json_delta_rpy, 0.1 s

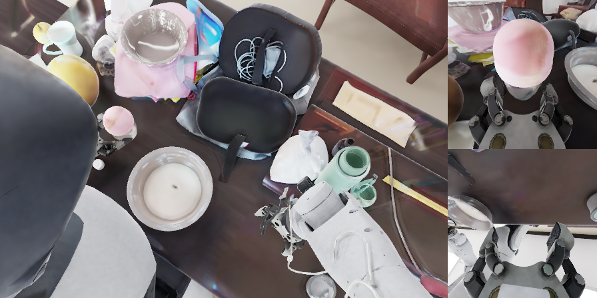R 284 -260 136, -17 23 -96, -23 -95 -18, 105. L 305 246 81, 92 -35 -16, -36 -93 -3, 77. Camera 151 -205 1007, 27 17 -95, 55 -84 0

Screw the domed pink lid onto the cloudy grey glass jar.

{"right": {"position": {"x": -1.2, "y": -6.1, "z": -1.0}, "rotation": {"roll": -0.4, "pitch": -0.3, "yaw": 0.6}, "grip": 0.88}, "left": {"position": {"x": -0.3, "y": 0.3, "z": -0.6}, "rotation": {"roll": -0.4, "pitch": 0.2, "yaw": -0.1}, "grip": 0.32}}
